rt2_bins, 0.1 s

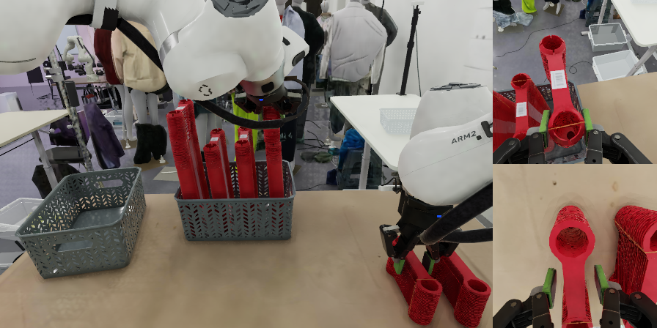R 404 -332 66, 0 0 -100, -3 -100 0, 43. L 625 -75 318, 75 -15 -65, -19 -98 0, 36. Camera -40 -44 507, 90 5 -42, 3 -100 -5

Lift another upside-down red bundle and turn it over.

0 128 128 128 128 128 128 119 127 128 129 128 128 128 255
